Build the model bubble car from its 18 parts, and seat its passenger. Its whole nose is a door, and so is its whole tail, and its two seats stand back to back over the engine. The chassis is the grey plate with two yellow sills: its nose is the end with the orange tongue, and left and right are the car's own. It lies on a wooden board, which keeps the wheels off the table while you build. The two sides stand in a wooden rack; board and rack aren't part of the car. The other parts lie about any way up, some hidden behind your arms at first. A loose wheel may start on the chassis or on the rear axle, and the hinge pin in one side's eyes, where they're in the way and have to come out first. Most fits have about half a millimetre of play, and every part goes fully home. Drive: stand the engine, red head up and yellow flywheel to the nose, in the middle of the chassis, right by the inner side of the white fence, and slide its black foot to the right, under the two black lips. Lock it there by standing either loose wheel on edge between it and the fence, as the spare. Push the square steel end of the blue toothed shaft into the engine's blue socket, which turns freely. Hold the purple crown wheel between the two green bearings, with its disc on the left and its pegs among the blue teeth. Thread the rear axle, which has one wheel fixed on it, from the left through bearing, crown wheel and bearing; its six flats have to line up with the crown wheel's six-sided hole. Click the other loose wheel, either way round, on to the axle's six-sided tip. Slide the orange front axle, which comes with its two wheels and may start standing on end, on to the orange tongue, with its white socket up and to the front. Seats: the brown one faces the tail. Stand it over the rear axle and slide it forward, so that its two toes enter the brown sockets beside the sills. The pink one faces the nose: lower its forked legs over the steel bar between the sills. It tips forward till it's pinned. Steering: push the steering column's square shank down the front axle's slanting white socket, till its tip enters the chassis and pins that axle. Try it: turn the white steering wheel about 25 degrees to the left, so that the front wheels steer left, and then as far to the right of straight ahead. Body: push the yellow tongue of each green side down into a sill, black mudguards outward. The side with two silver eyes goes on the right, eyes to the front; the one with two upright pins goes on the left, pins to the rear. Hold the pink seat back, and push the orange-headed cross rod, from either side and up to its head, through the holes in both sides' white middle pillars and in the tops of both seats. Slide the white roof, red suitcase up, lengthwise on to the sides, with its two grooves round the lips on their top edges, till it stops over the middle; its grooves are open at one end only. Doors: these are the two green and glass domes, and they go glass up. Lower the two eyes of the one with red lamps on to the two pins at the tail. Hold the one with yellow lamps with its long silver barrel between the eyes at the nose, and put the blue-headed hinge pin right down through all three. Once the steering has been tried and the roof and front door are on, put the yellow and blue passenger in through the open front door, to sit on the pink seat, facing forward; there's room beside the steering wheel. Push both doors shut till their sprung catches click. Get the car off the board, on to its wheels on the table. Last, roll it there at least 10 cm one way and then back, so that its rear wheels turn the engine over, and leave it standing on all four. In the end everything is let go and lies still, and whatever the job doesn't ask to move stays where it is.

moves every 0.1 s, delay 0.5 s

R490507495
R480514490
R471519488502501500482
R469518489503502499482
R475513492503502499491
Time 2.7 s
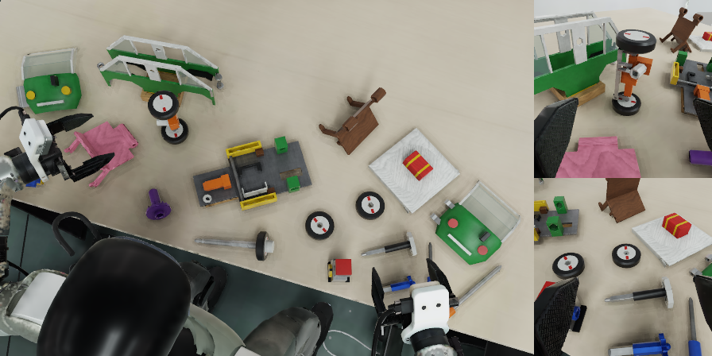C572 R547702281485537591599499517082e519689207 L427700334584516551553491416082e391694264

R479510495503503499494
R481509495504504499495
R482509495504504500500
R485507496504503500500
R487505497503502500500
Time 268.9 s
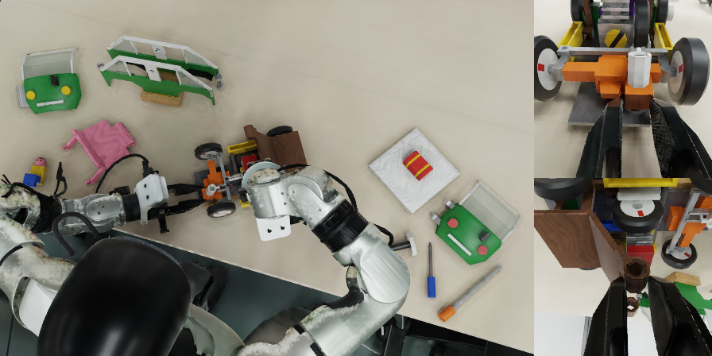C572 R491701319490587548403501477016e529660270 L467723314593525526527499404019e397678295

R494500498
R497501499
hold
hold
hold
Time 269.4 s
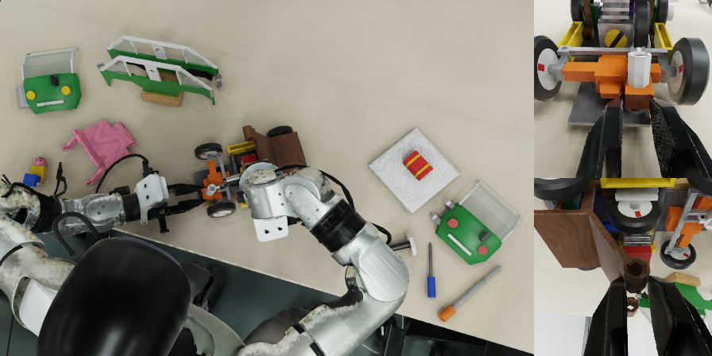C572 R490701319490587548403502477016e529661271 L467723314593525526527499404019e397678295

R498501499
R497501499
R497501499
R497501499
R498501499
R498501499
R498501499
R498501499
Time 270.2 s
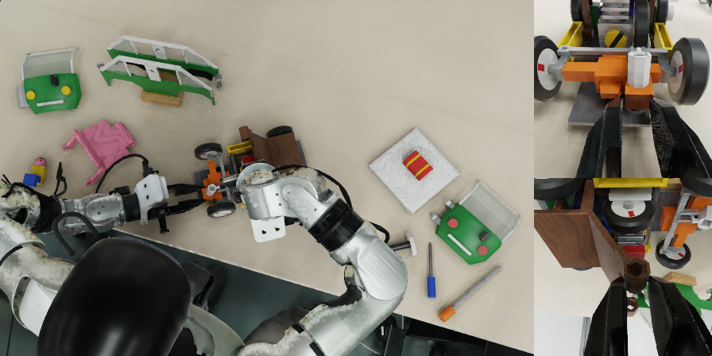C572 R489701319489587548403501476016e529661271 L467723314593525526527499404019e397678295

R498501499
hold
R500500500
R501500500500501500490
R501500500500500500514
R501500500500500500507
R503500501
R507499502501502497500
R507499502501502497500
R506499502501502498500
R504499501
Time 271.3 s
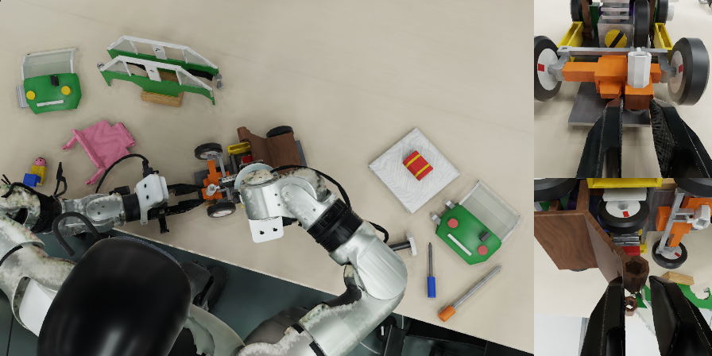C572 R488701318487587547403499476021e529661271 L467723314593525526527499404019e397678295

R502499501
hold
hold
hold
L500500500500500500514
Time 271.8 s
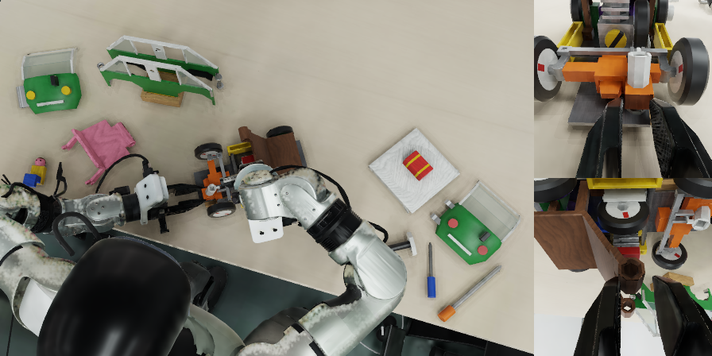C572 R488701318488587547403500476023e529661271 L467723314593525526527499404019e397678295

L500500500500500500509
L500501500500500500506
L500502500
L499502500
L499502501
L499502501
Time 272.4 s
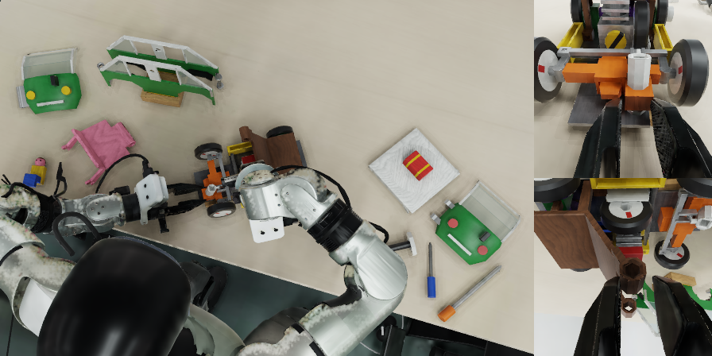C572 R489701318489587548403501477023e529661271 L467723314593525526527499404024e397678295

L499502501
hold
hold
hold
R501493496
R502485492
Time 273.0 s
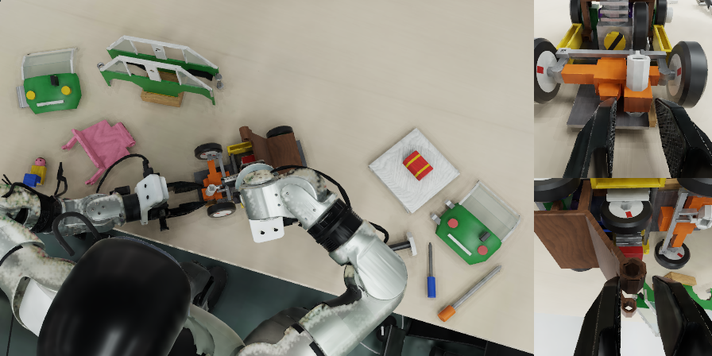C572 R489701318489587548403501477023e529661271 L467723314593525526527499404027e397678295

R501480488
R500480486
R499488490
R499495495
R499500498
hold
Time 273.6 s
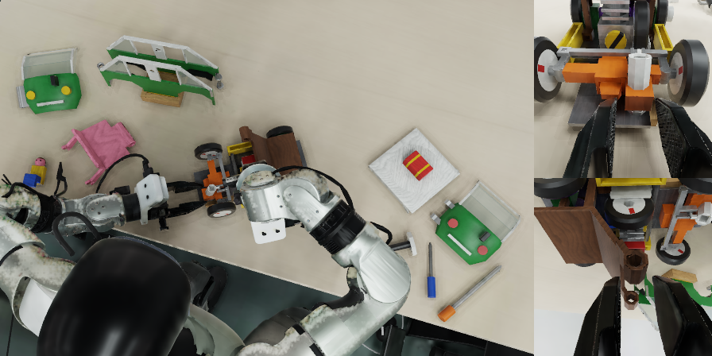C572 R490697317490587549403501478023e530659270 L467723314593525526527500404027e397678295

hold
L490497497
L479494494
L472491492501501501500
L472490490502503503500
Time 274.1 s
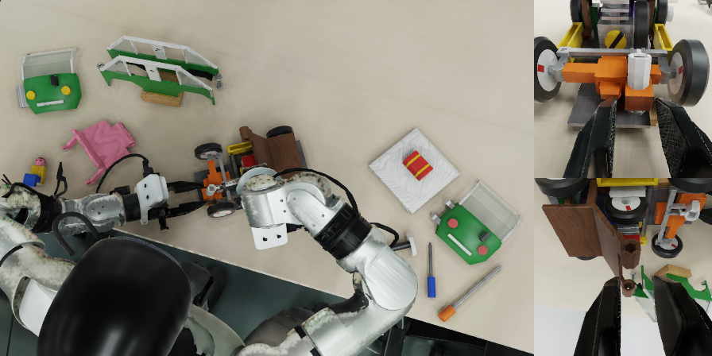C572 R490693315489587548403501477023e531656269 L467723314593525526527499404027e397677295

L470490493505506509500
L468491495507508514500
L470493497508510517500
L472496499508510519500
L475497501508510519505
L476498503508509519505
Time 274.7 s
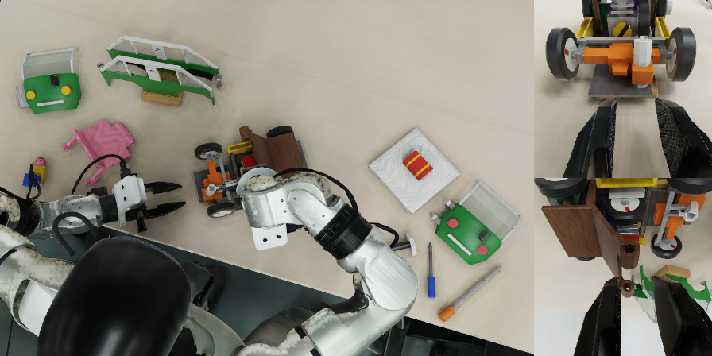C572 R490693314489587548403501477023e531656269 L457721313592528527527503404027e393671292

L478498506508509519509
L478498507509509520507
L479498509509509520510
L480498509509509520507
L481498511510509520510
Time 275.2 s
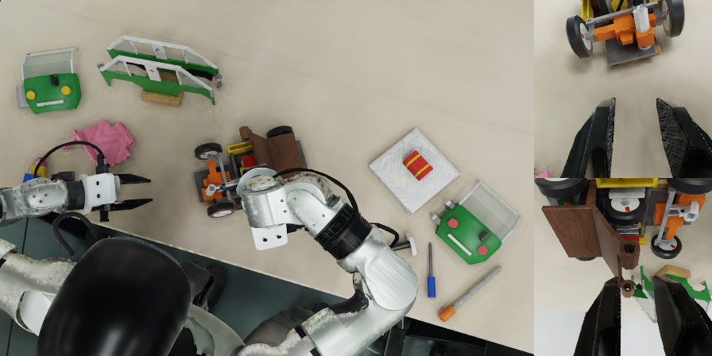C572 R490693314489587548403501477023e531656269 L444717314585549520510522403030e389658286

L481498511510509520507
L481497512510509520509
L480496513510508520506
L480496513510508520506
L481496513511508520500
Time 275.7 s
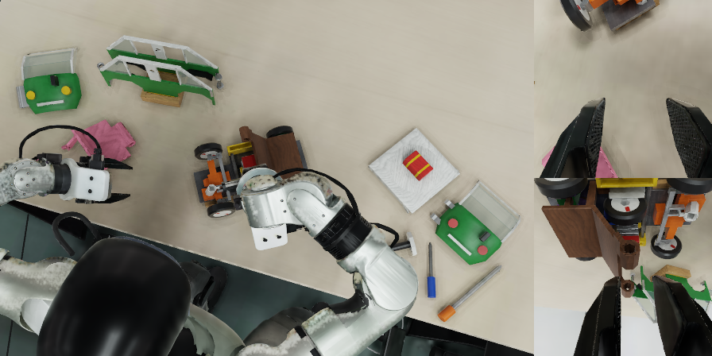C572 R490693314489587548403501477023e531656269 L435715318570569517487535407045e388652282

L481496513511509519500
L481495514511509519500
L480495514511508520500
L480494513511508520500
L486495510508505513500
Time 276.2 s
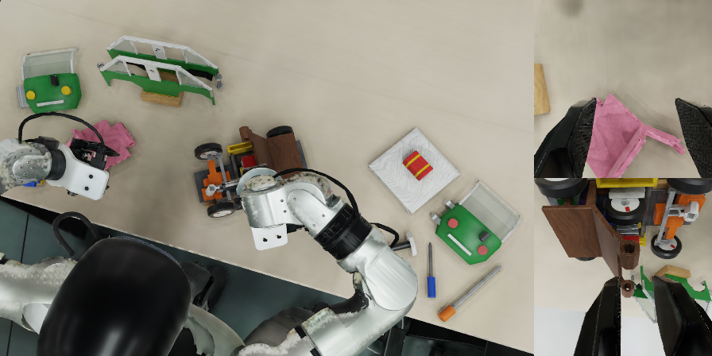C572 R490693314489587548403501477023e531656269 L427714322550584519463541416057e388650279

L488495509507505511500
L488495508507504511500
L488495508507505511500
L491496507506503509500
L492496507506503508500
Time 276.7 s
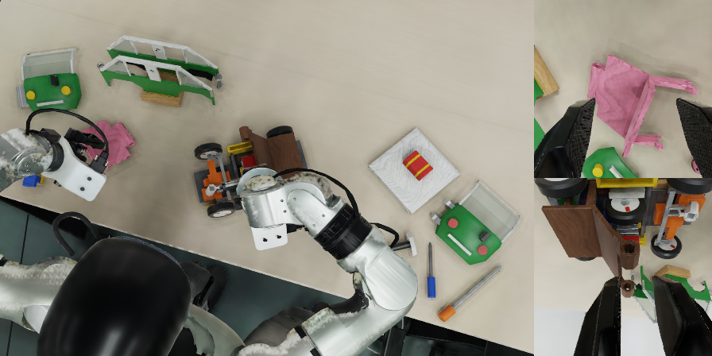C572 R490693314489587548403501477023e531656269 L420713327528592526441538429058e388649278

L491496507506503509500
L490495507507504510500
L490495507506504510500
L493496505504503507500
L496497503503501503500
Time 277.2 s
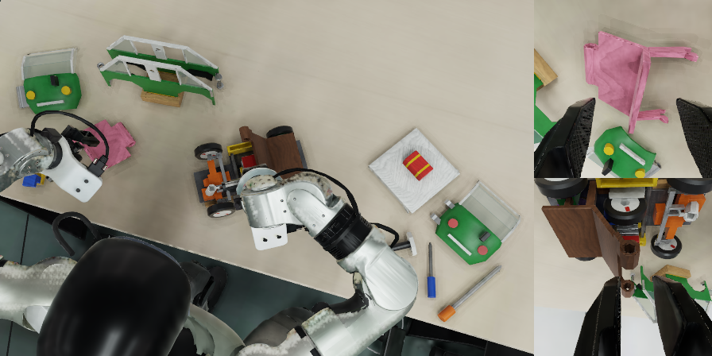C572 R490693314489587548403501477023e531656269 L416712329516593532430534437058e388648278

L498498502
L498498502
L498499502
L497499502
L498499502
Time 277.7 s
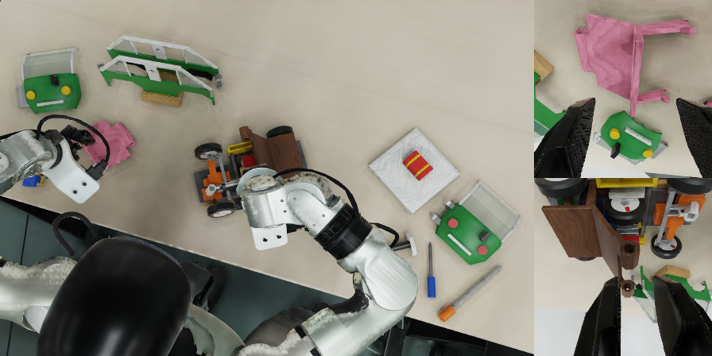C572 R490693314489587548403501477023e531656269 L413711330508593537424530443058e388648278

L499499502
L499499501
hold
hold
hold
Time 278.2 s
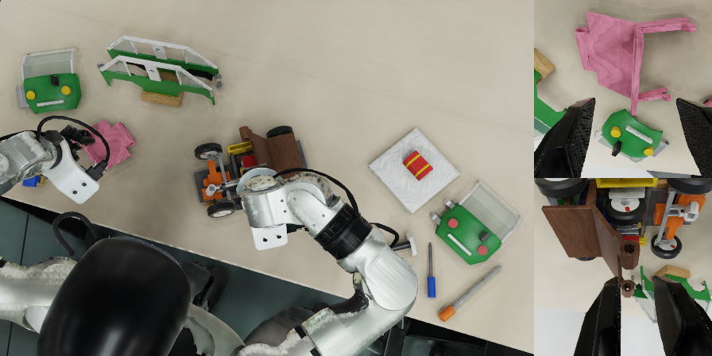C572 R490693314489587548403501477023e531656269 L413711331508592538423530443058e388648277

hold
L500510504499500501471
L499518508499500501471
L498516507499500501483
L497514506
L499514505
L500511504
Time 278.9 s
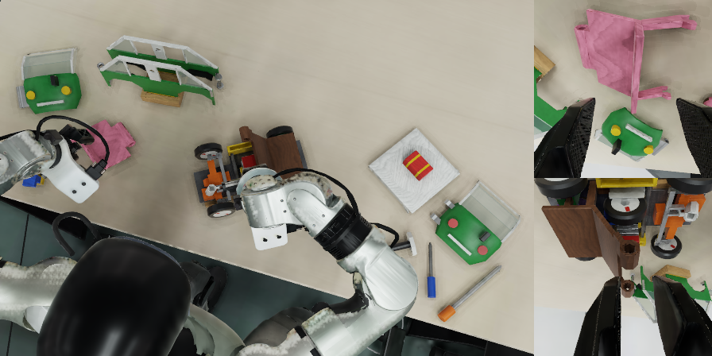C572 R490693314489587548403501477023e531656269 L413711331508592538423530443052e388648278

L499509503
L500509503
L501510503
L500509503
L500508503
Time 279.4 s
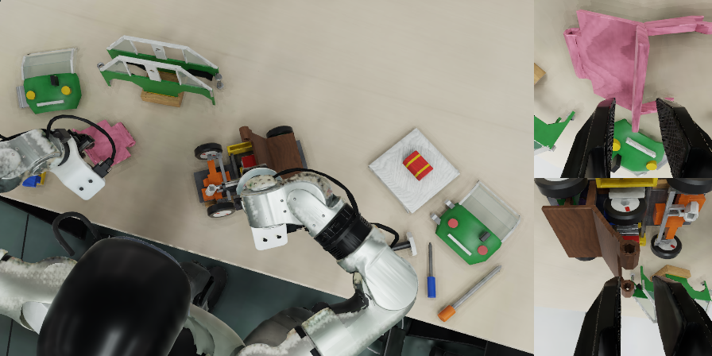C572 R490693314489587548403501477023e531656269 L413718334507592538423529443029e389651283

L499509503
L500507502
L500504501500500501471
L500502500500500501471
L500502499500500500486
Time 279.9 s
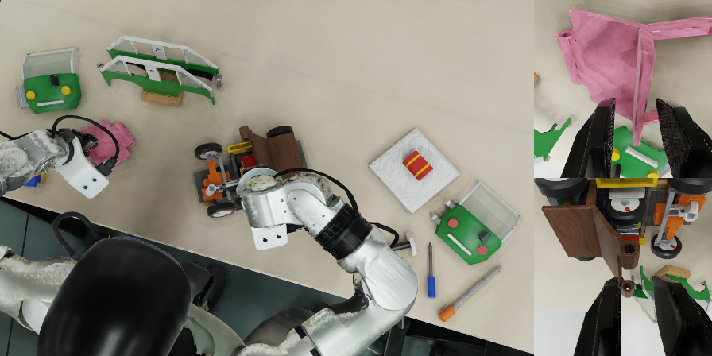C572 R490693314489587548403501477023e531656269 L413721335507592538423529443029e389653285

L500502498499501500495
L501502498499501500495
L501502498499500500495
L501502498
L500502498
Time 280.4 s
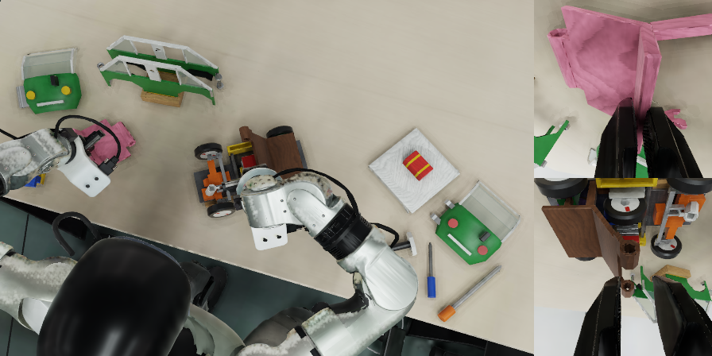C572 R490693314489587548403501477023e531656269 L413723337507592538423529443006e390655286

L500502499
L500502499
L501502499
L500502498
L500502499
L501502499
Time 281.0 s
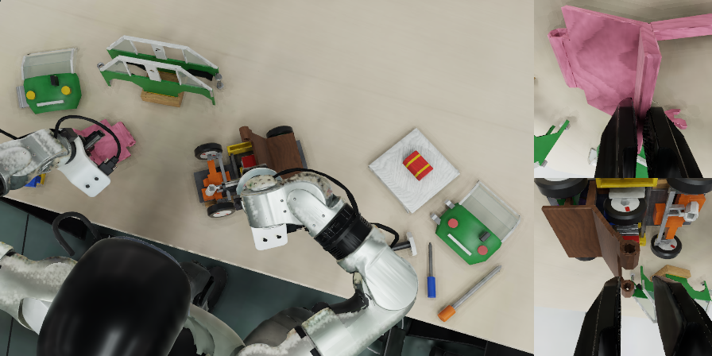C572 R490693314489587548403501477023e531656269 L413723337507592538423529443006e390654286

L500502498
L500502499
L501502499
L500502498
L500502498
L501495498
L500487499
L501481499
L503478500
L504485500
L504492500
L503496501
L503496501
L503496501
L503496501
L502497501
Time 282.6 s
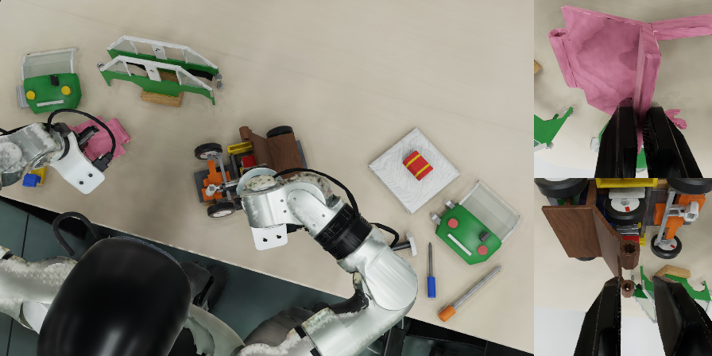C572 R490693314489587548403501477023e531656269 L412717336505593537423528442006e389652284

hold
hold
hold
hold
R508494495500505504500
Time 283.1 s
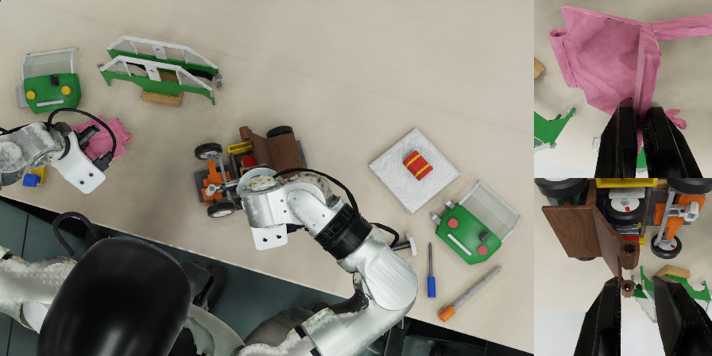C572 R490693314489587548403501477023e531656268 L413717336506593537423528443006e389652284

R515488490501511509500
R520483485502514513500
R519482483502514514500
R519480482502514514500
R519479482501513515500
R520479482502513515500
R521480482502514515500
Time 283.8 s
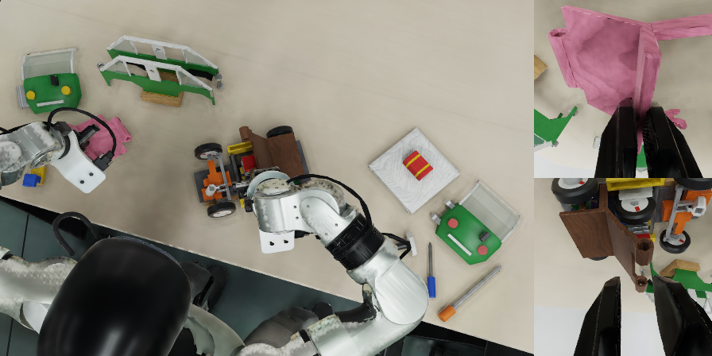C572 R495691312489586550401496486023e534655263 L413716336506592538423529443006e389652284

R521480481501513514500
R520480482501513515500
R519482484501513515500
R518484486501514515500
R510491492501509511500
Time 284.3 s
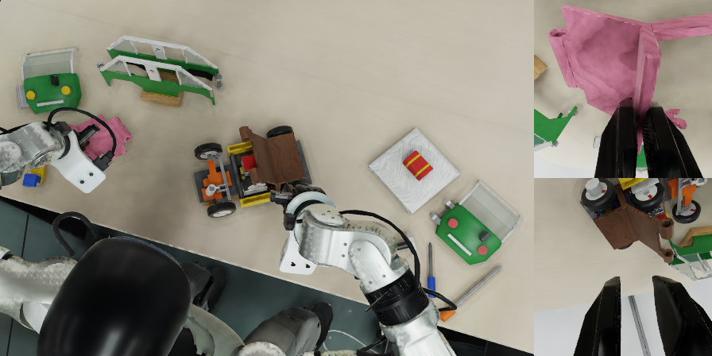C572 R506682305486582556403477510023e539651245 L413716336506592538423529443006e389652284

R503498497500504507500
R500503500499501503500
R501503499
R501503499
R501504499498501502500
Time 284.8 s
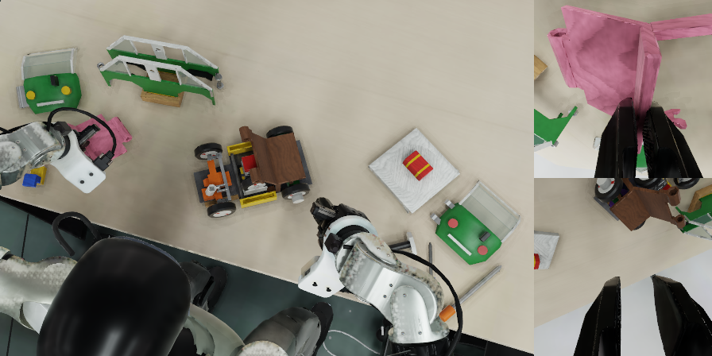C572 R516673297484577562413459528023e536645228 L413716336506592538423529443006e389652284

R501503500
hold
hold
hold
hold
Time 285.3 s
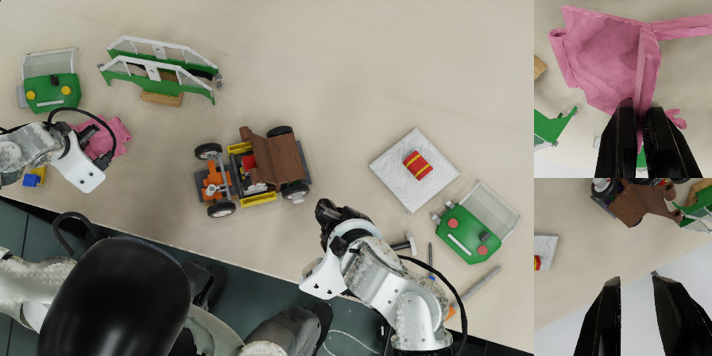C572 R516672297482576563415456529023e535644227 L413716336506592538423529443006e389652284

L513491499502503494495
L527482498504506488495
L542474496506508483495
L550471495506509482495
L553468494506508482495
L553467495506507482495
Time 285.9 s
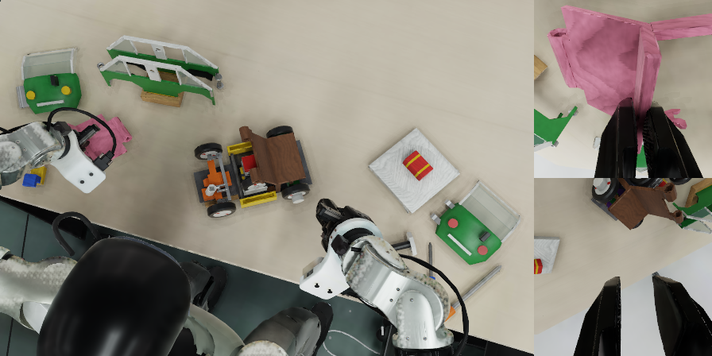C572 R516673297482576562416455530023e535645227 L413716336507592538423529443006e389652283

L552467495505507482495
L552467495505507483495
L552467495505507483495
L552467495505507483495
L551467495505507483495
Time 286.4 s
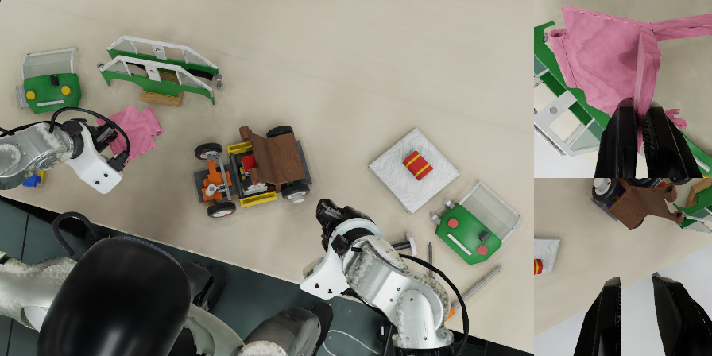C572 R516673297482576562416455530023e535645227 L432704335533584544427552455006e389650282

L550466495506507483495
L550465496506506483495
L550465496506506483495
L547466497506506483495
L543468499506506483495e522516526
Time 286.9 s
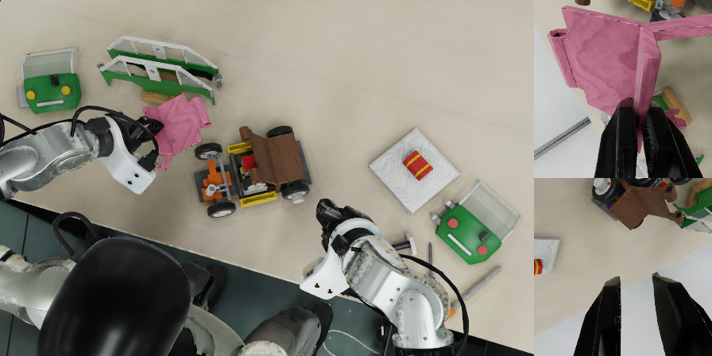C572 R516673297482576562416455530023e535645227 L455689332558568544439573468006e391651286

L536471500506505484495e520517521
L531470503508504484495
L517477504507501489495
L507488504504500495495
L501493503502499498495
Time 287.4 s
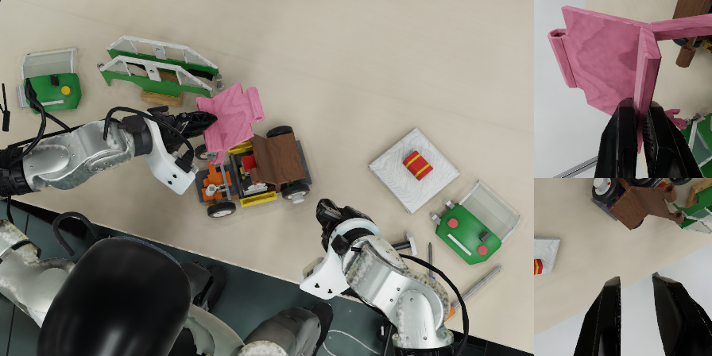C572 R516673297482576562416455530023e535645227 L478675329578548540456588481006e397655297

L501495502
L502495501
L502496501
L501497502
L500498501
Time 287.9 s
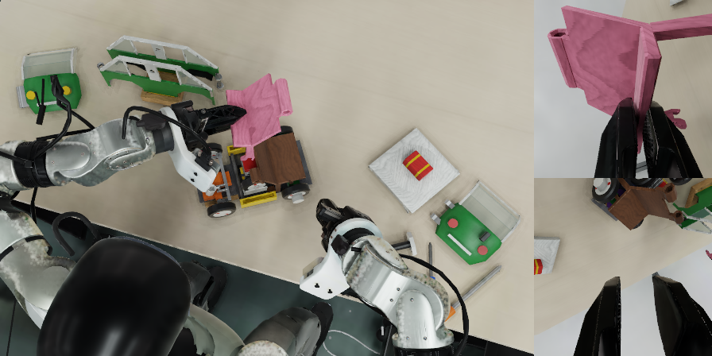C572 R516673297482576562416455530023e535645227 L487668329586533538469594487006e403659303

hold
hold
hold
hold
R491494508505497504500
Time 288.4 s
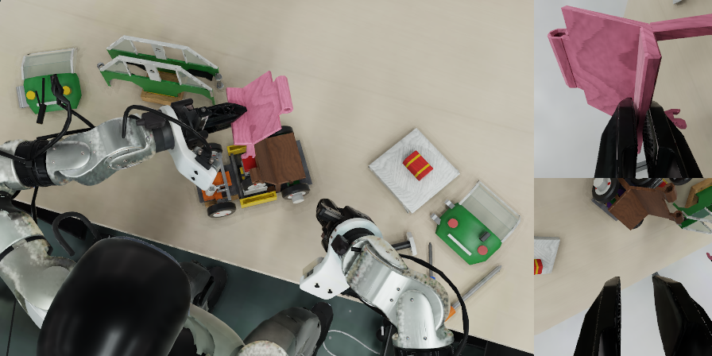C572 R516673297482576562416455530023e535645227 L487667329586532538470595487006e403659303

R483488517510495509500
R477482525514493512508
R477480527515494511508
R485484519511496507505
R487484517511497506505
R486485516510496505500
R485485517510496505500
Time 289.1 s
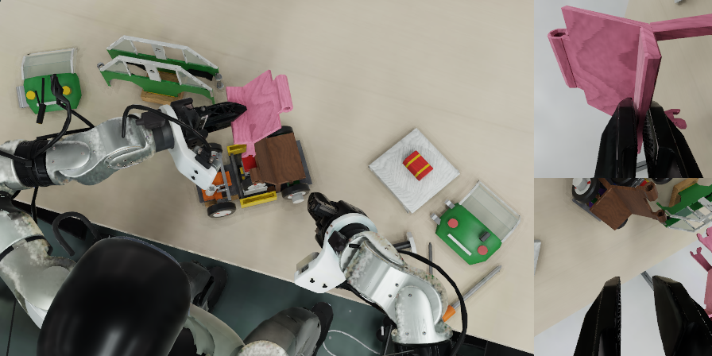C572 R512671300473571565419447523024e536645229 L487667329587532539471595488006e403659303

R489487513508497504500
R493487511508499504500
R494488510508499503500
R494490509507498503500
R493492507506498502500
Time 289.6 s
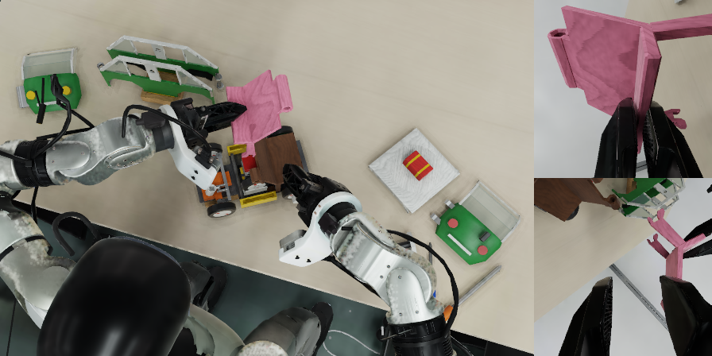C572 R504666308459556572426434509034e538648234 L487667329587532539471595488006e403659303

R495492506506498502500
R495491507506499502500
R494492506505498502500
R497493505504499501500
R499494503504500500500
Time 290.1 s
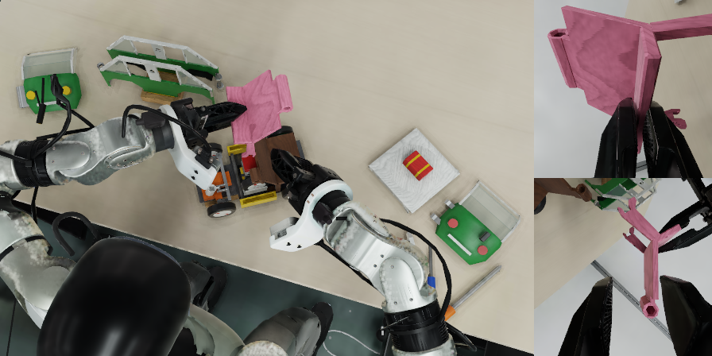C572 R500663313452547574430428501034e539650238 L487667329587532539471595488006e403659303

R500495502503500499500
R500495501
R499496500
R500495500
R499496500
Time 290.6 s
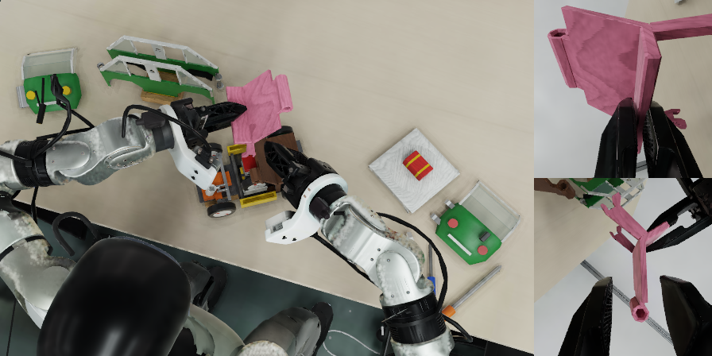C572 R498661315449542575433426496034e539651240 L487667329587532539471595488006e403659303

R499497500
hold
hold
hold
hold
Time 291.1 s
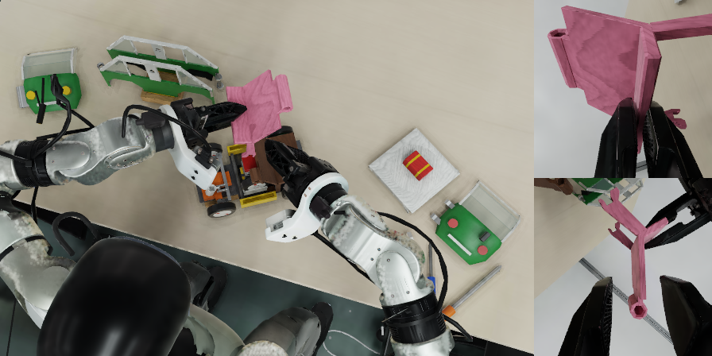C572 R498660315449541576433426495034e539651240 L487667329587532539471595488006e403659303

R496501507500501499487
R492502513501502498487
R493502512501502498493
R496505510
R496506510
R497505507
R499505507
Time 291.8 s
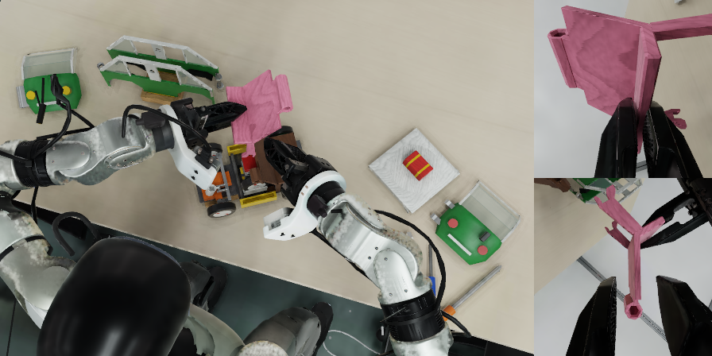C572 R497660316449541576432427494025e539651241 L488667329587532539471595488006e403659303

R499504508
R497504508
R498504508
R498504507
R498504508
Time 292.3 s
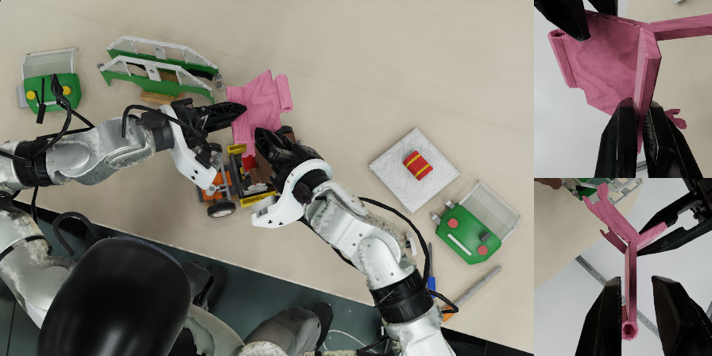C572 R494661320451541577431428494022e539653247 L488667329587532539471595488006e403659303

R499503506
R500502504499501500478
R501501502500501500478
R500501501500500500492
hold
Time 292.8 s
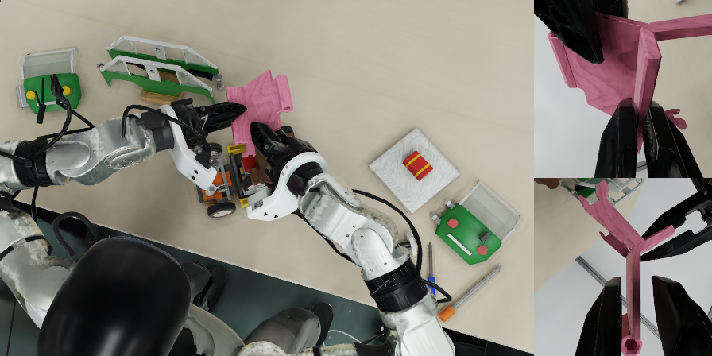C572 R492663323451541577431428494022e539654250 L488667329587532539471595488006e403659303

hold
hold
hold
hold
hold
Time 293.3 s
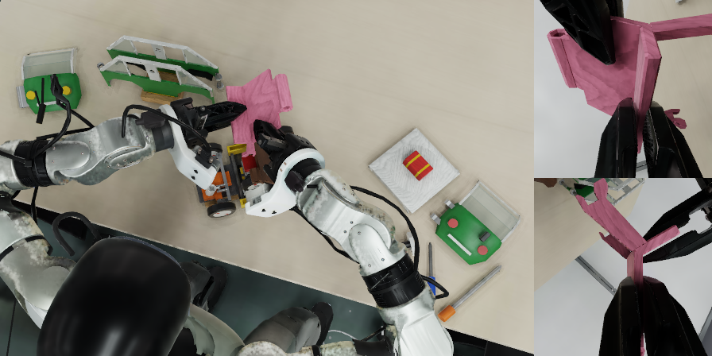C572 R492663324451541577431428494005e539655251 L487667329587532539471595488006e403659303

hold
L501500499500500500514
L501500499500501500511
L500500500500500500507
R498497499
R498497499 L499500502
R499497499
R499498499
R499498499
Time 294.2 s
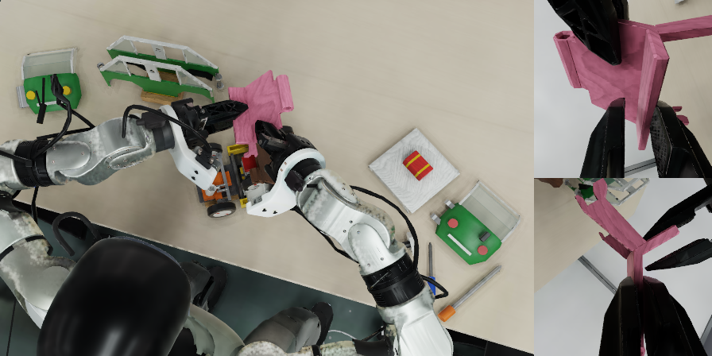C572 R492664324452542577430429495005e539655251 L488667329587532538470595488016e403659303

hold
hold
hold
hold
L493498497
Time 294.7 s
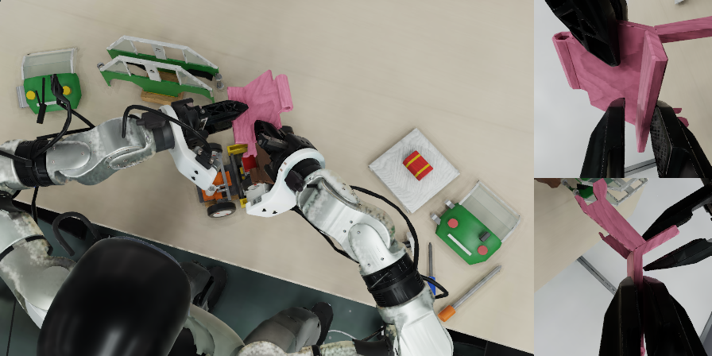C572 R492664324452541577431428495005e539655251 L488667329587532538470595488016e403659303

L487496494
L486495492
L493496492
L494497493
L494498494
L493498495
L494498495
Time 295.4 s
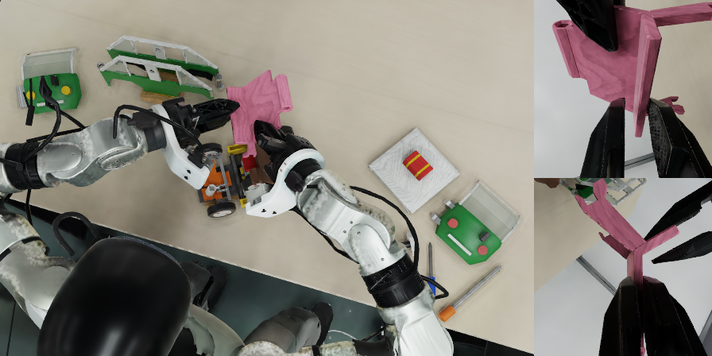C572 R492663324451541577431428495005e539655251 L484666329586532540470595488016e401658301

L493498496
L494498496
L495499496
L498500497
L500501498
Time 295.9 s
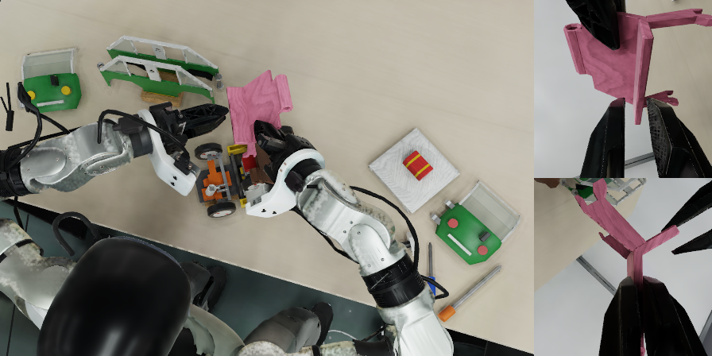C572 R492663324451541577431428495005e539655251 L481664327586532539470595488016e397656297

hold
hold
hold
hold
hold
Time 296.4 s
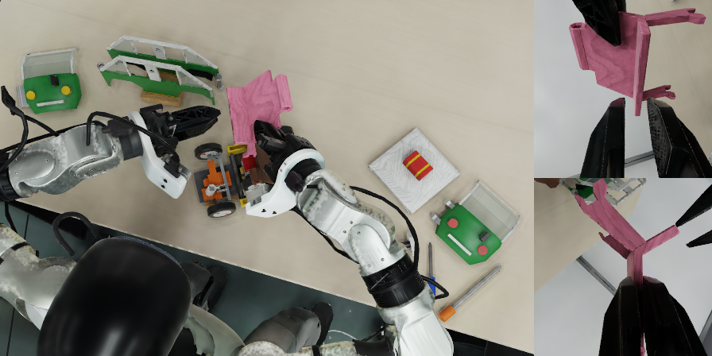C572 R492663324451541577431428495005e539654250 L478663325586532539470595489016e395655294

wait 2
R505497487500501499496
R509495472499501498496
R506494474
R499497471502493495496
R501499466504489492496
R501502468506487491496
R496504476508484492496
R493507483509483494496
R495509487510484494496
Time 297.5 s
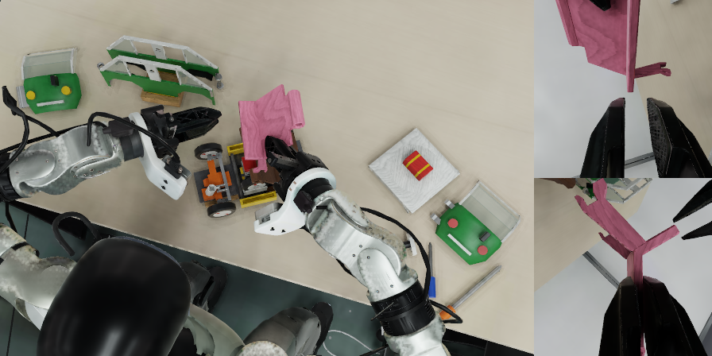C572 R496662317454543578429430496005e539651242 L479663325587532539470595488016e395655294

R493514491511484494496
R492518494512484493496
R488527501511491491496
R485533507509497490496
R487524506505500494496
